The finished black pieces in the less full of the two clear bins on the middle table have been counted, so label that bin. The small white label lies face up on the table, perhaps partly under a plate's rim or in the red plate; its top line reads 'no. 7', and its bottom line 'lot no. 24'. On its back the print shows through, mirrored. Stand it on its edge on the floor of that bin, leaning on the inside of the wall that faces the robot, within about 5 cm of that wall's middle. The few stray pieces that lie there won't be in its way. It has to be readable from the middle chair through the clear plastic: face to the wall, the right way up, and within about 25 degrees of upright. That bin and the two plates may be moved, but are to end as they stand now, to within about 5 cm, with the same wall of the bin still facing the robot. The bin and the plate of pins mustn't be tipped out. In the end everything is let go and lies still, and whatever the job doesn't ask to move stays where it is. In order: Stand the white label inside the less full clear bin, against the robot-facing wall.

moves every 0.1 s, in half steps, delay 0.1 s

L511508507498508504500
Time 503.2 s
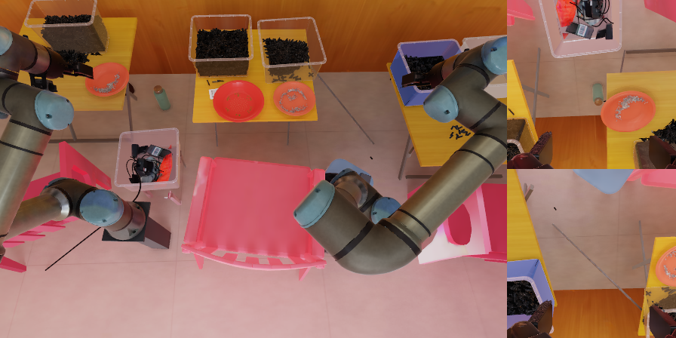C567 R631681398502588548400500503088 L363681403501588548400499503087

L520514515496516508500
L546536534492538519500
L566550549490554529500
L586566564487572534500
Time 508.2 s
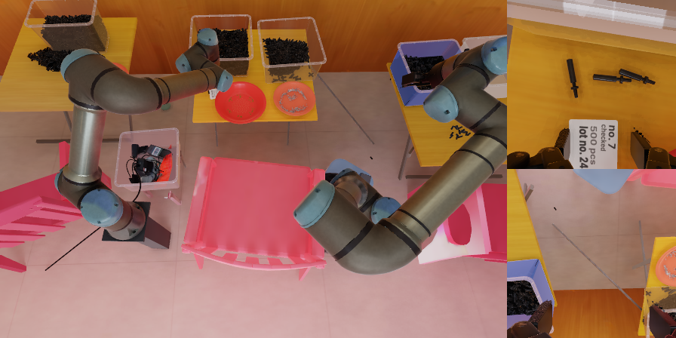C567 R631681398502588548400500503088 L457781468500600500598500519059

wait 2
L498500501
L497504503
L493508504
L489512506
L488512505
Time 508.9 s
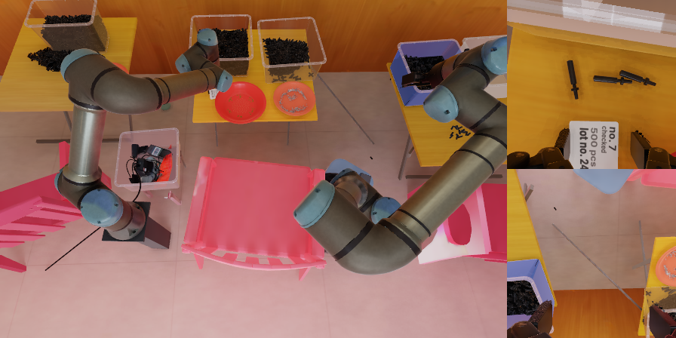C567 R631681398502588548400500503088 L457781468500600500598500519059

L493510504
L496504501
L497504500
hold
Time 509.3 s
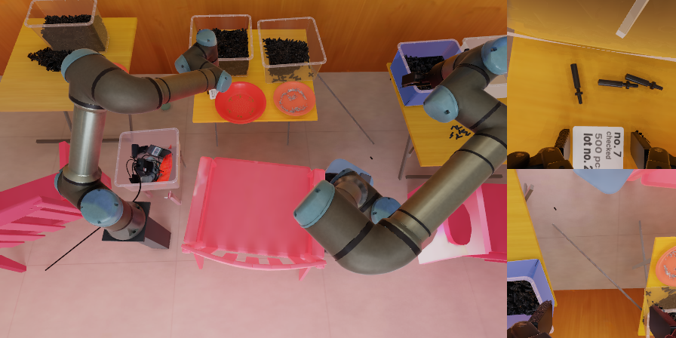C567 R631681398502588548400500503088 L456783469500600500598500519059

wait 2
L498502501500500500493
L498502501500500500493
L498502501500500500480
L500502500500500500487
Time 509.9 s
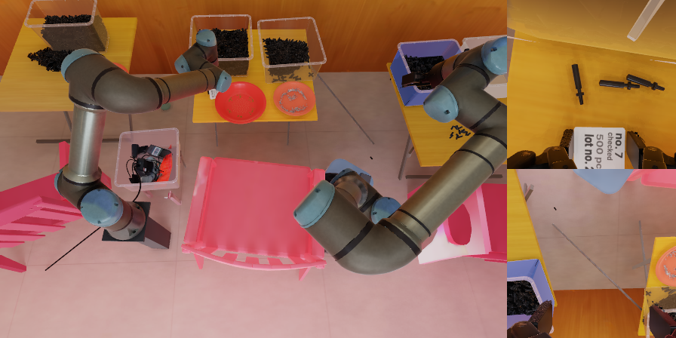C567 R631681398502588548400500503088 L455783469500600500598500519051

L500502500500500500488
L500502500500500500493
L499502498500500500493
L499502498500500500493
hold
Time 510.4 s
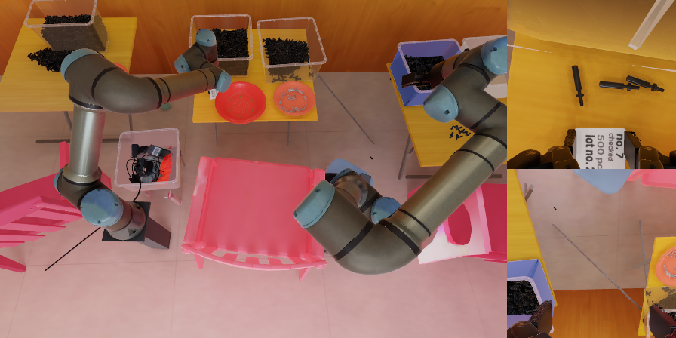C567 R631681398502588548400500503088 L455783469501600500598499519046

hold
hold
R486506509497502503488 L495498504
R473514514495504507488 L489496509
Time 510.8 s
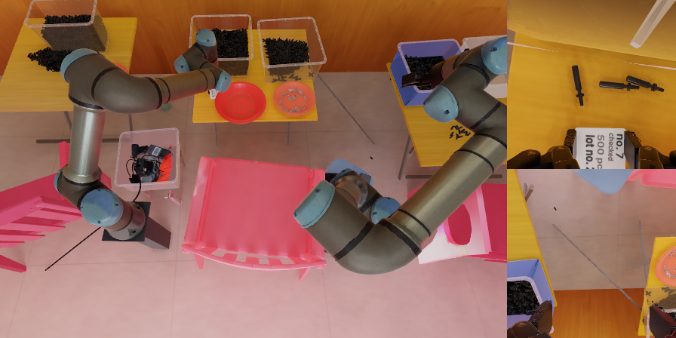C567 R631681398501588548400500503088 L455783469501600500598499519046

R437532536487512516488 L478476521
R412546551482516522500 L473460527
R384560567476520527500 L482424522502500499490
R378562569475522526500 L496398514503498495490
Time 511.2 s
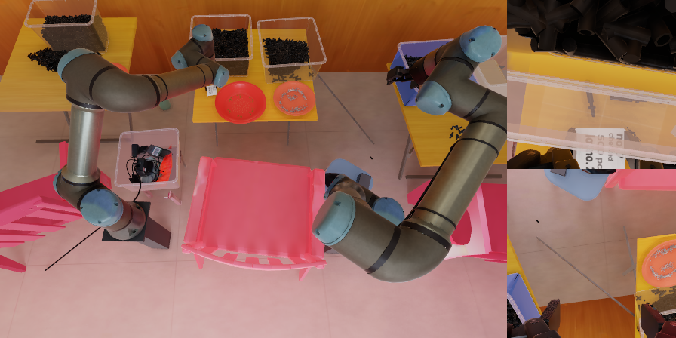C567 R619687405495591540401490511076 L452779472500600500598500519046

R371564572472524526500 L527390501513494481490
R372564574472524526500 L549398494520488468490
R372566574469524525500 L569416483527484457490
R372564574468524524500 L576426479526482453490
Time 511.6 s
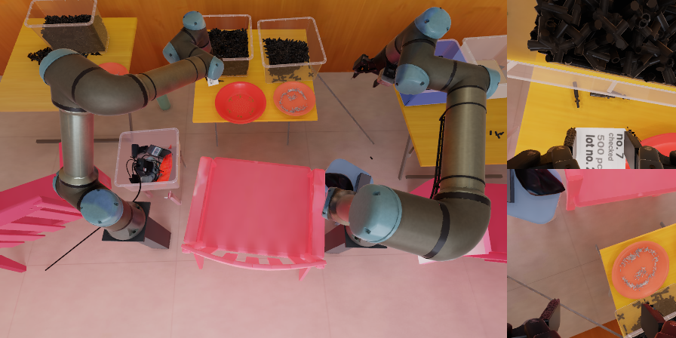C567 R595699418484596525407477529076 L457761473513599509596485524046

R371564572468524521500 L581440475526484450490
R371564572468526521500 L582446477524484450490
R369566574467526519500 L582452474524484450490
R370566575466524518500 L581452475522484448490
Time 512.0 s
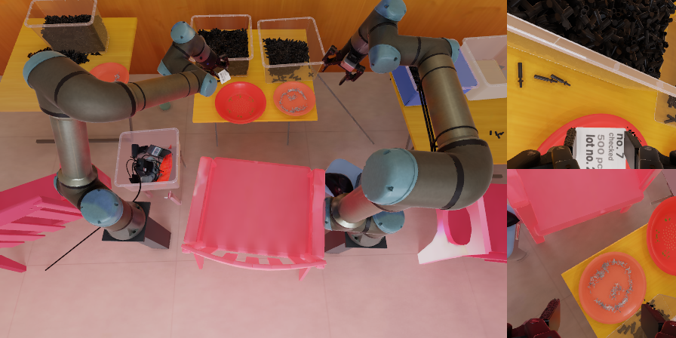C567 R572711431474596509417473548076 L471750469541587527583452528046

R371566572464524516500 L581452473522486448490
R371566572463524515500 L581452475521488447490
R371566572462524513500 L581458473519490448490
R371566572462522510500 L579458474517490448490
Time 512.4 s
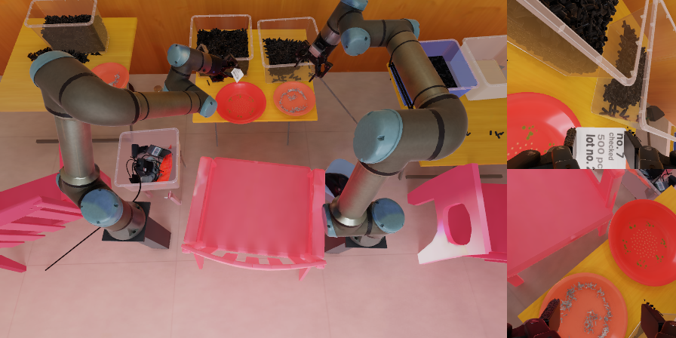C567 R551721443465593494427477564076 L484743465561567541563427527046

R374564570462522510500 L571464476513492453490
R375564569461522509500 L559470480511494460490
R394554560467518507500 L540480486508496472490
R411548549473514504500 L528486490506498482490
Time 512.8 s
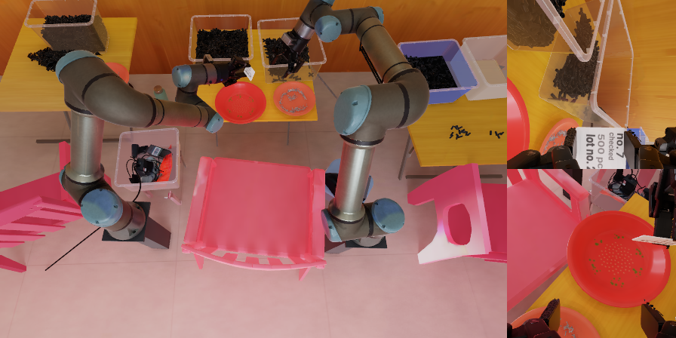C567 R525734458456586475440492579076 L497735461577539551534408520046

R443530531483508504500 L512496495502498493490
R460522520487506503500 L506498498
R484510508493502501500
R493506504
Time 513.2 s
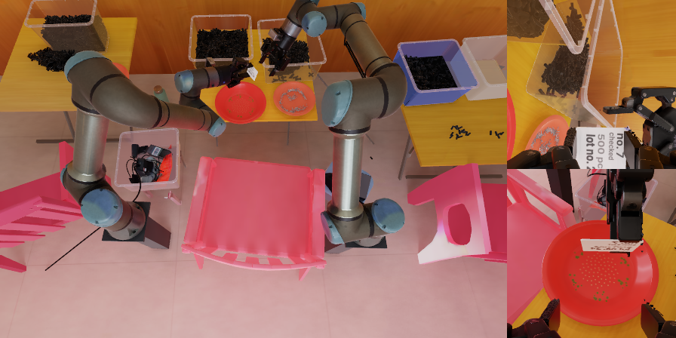C567 R514739464452582468444500583076 L500734460578534553529406519046

L502496499
L502496499
L502496499
hold
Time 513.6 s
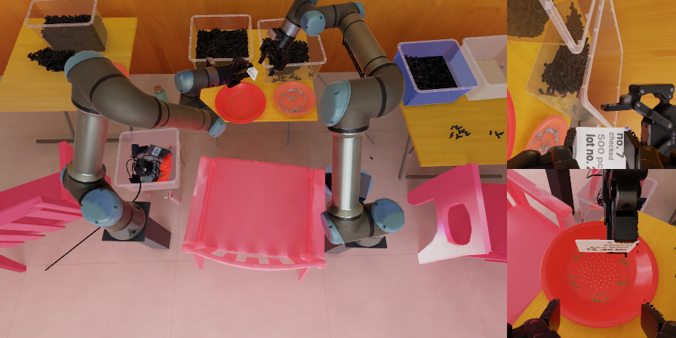C567 R514739464452582468444501583076 L500734460578534552529406519046

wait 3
R495498497
R491496495
R477490488503500500500
R468484483
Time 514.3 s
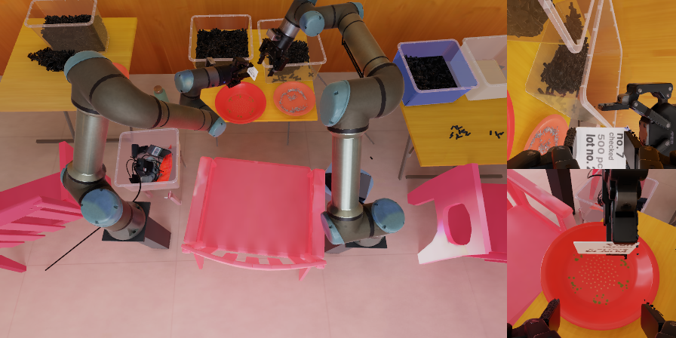C567 R513740463453582467444501583076 L500734460578534552528406519046

R457478476
R457476476
R463480476
R469482481503500500500
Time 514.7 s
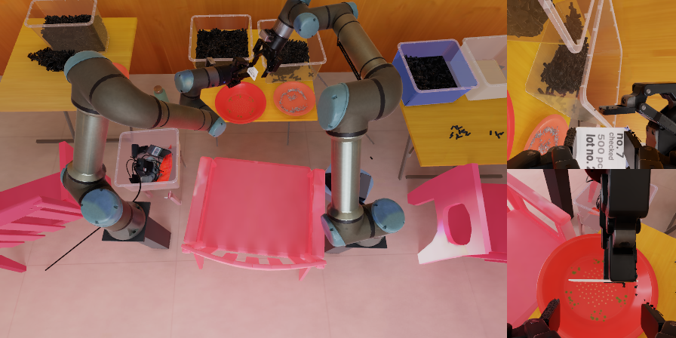C567 R506737459453582468444500583076 L500734460578534552528406519046

R480488488503498500494
R486490493501498502494
R495494497500500500482
R497496500500502500487
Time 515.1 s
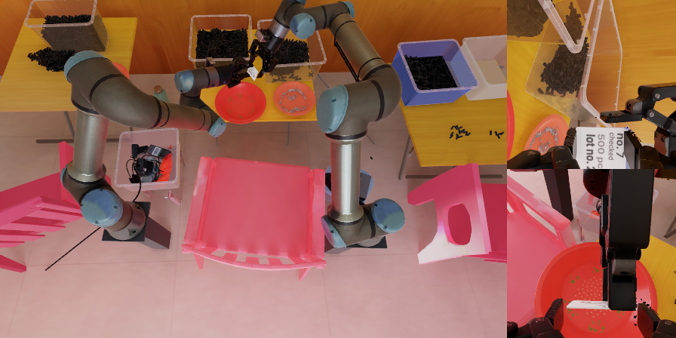C567 R502735457453582469443499582070 L500734460578534552528406519046

R500498500500500500473
R502498499500500500484
R500498500501500502485
R500498500500500500487
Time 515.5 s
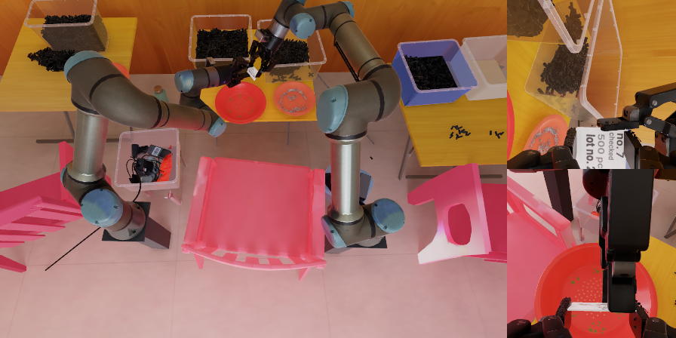C567 R502735457453582469443499582056 L500734460578534552529406519046

R500498500500500500487
R500498500500500500487
hold
hold
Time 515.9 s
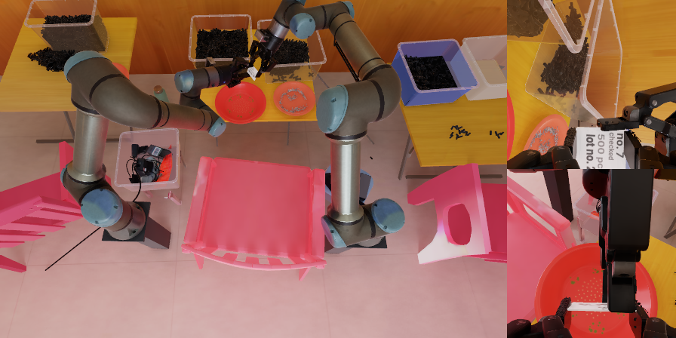C567 R502735457453582469443499582056 L500734460578534553529406519046

hold
hold
L501500502500500500524
L501500502500500500524
L501500502500500500524
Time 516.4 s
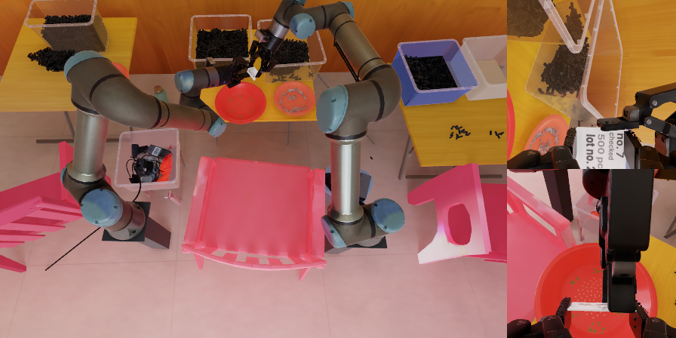C567 R502735457453582469443499582056 L500734460578534552528406519051

L500504500500500500513
R507498505506496501490 L489500493
R512498511512494498490 L479494486
R531500529526482494490 L453482471
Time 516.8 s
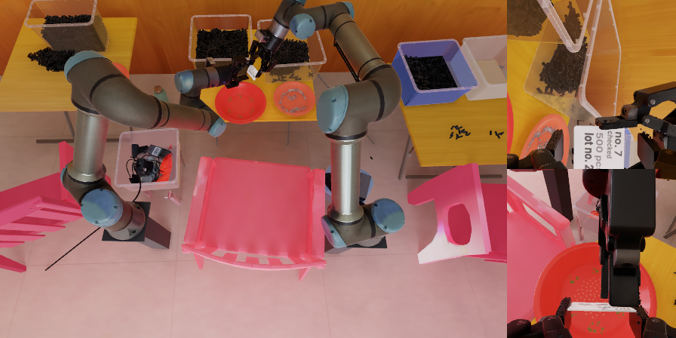C567 R502735457453583470442497582056 L499733459578534552528406519070

R544500541536474494490 L437472461
R565502558551458487490 L433470456
R576502567559450483490 L441474463
R586502577562442475490 L458482475
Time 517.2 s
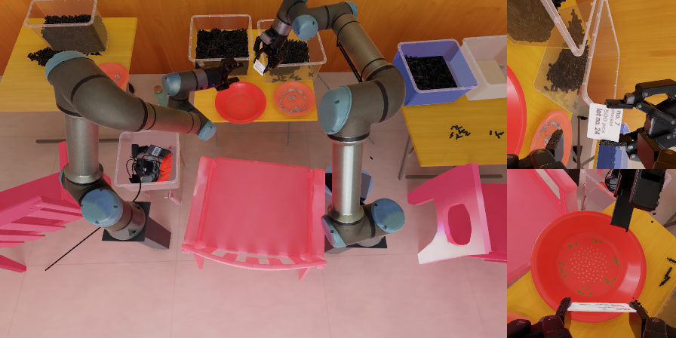C567 R509735464460590480431485570056 L490730453578534552528406519070

R586502580560440472490 L470488483
R587502578557440466490 L488494492
R587502578555440463490 L493496498
R576500567544446462490
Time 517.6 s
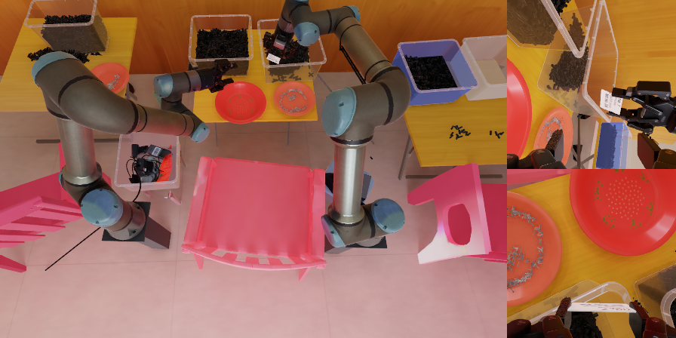C567 R524736478480598506407479531056 L485727449578534552528406519070

R567500559535454464490
R543500540523470474490
R529504526514480483490
R512500511505490493490
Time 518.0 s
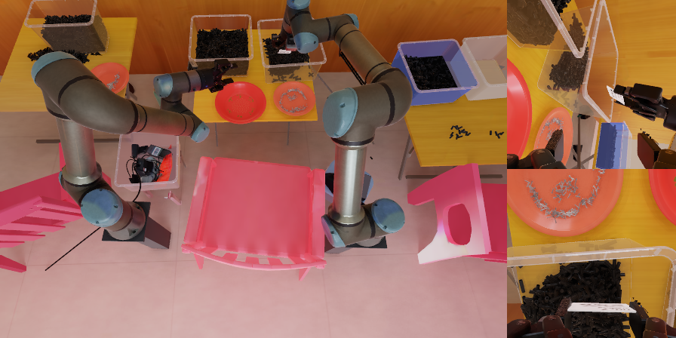C567 R537736490497596528400498497056 L484727449578534552528406519070

R505502503
hold
hold
hold
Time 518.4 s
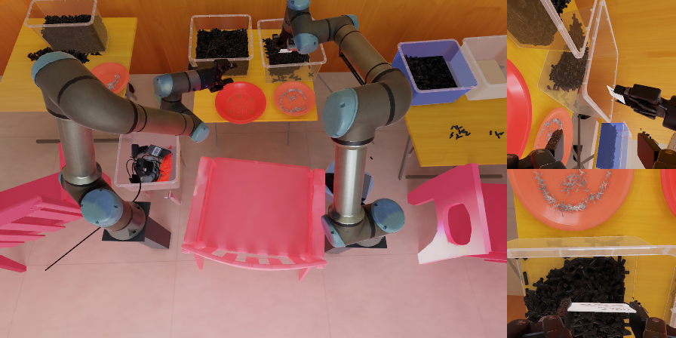C567 R538736491498596529400500493056 L484727449578534552528406519070

R507512502497500500490
R510524502494500499490
R521556504485498497490
R529578504477496498490
R537596504472494497490
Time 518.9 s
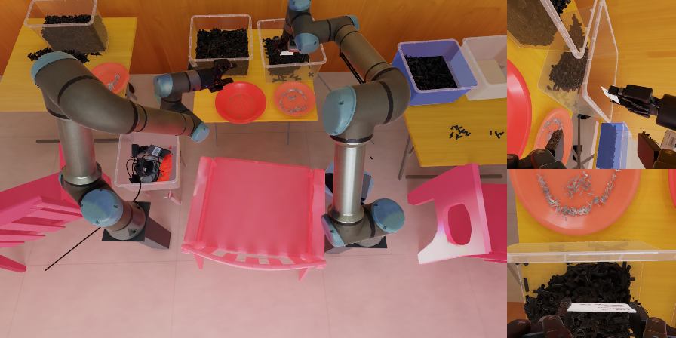C567 R541742491499597523400501493056 L484727449578534552528406519070

R537598504473494499490
R530596499475496497490
R526594497477498498490
R516582492480498498490
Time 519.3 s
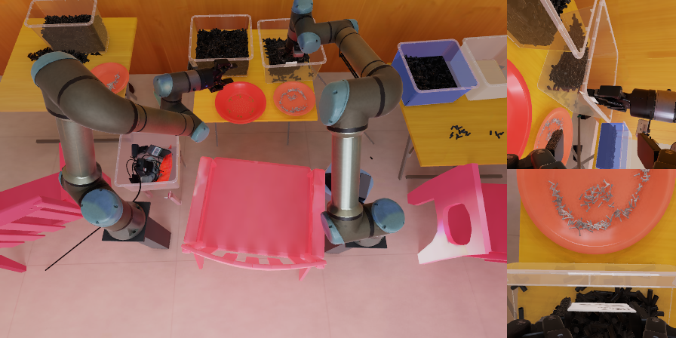C567 R547760491500600506401500490056 L484727449578534552528406519070

R512574490484498500490
R505556488489498499490
R504546489492500499490
R502532490493500498490
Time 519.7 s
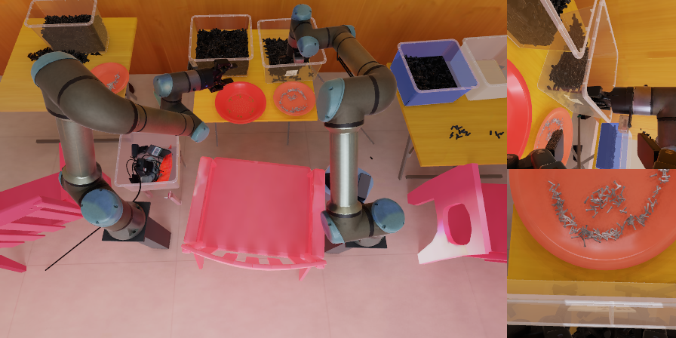C567 R549772490500600497401500488056 L484727449578534552528406519070

R501522494
R500510497
R502506499
hold
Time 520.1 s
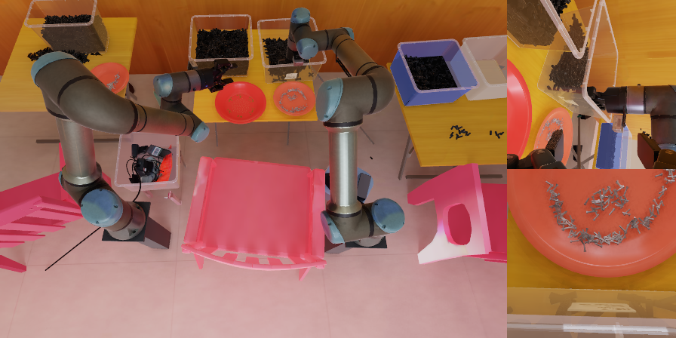C567 R549775489501600495401500488056 L484727449578534552528406519070

hold
hold
R500502500500500500518
R499502498500500500518
R499500498500500500518
